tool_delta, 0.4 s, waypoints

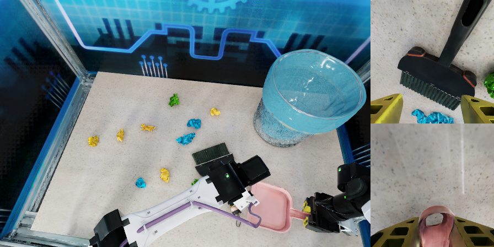R 365 685 24, -18 97 -13, -30 -18 -94, 25. L 123 666 149, 13 93 35, -74 32 -58, 52. Camera 763, -1 89 45, 100 1 0

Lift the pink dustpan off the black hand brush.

R521511507507491544475 L523508497494497522497
